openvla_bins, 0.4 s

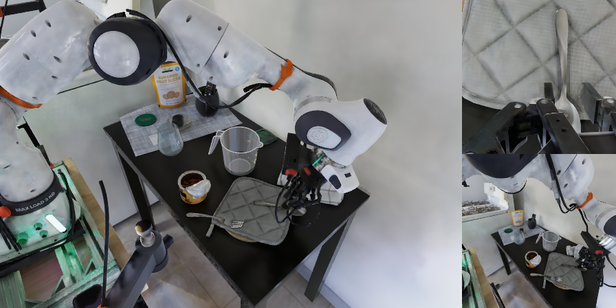R 158 131 806, -39 64 67, 24 -63 74, 28. Camera 691, -1 -75 -66

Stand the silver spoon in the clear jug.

124 134 134 128 128 128 86
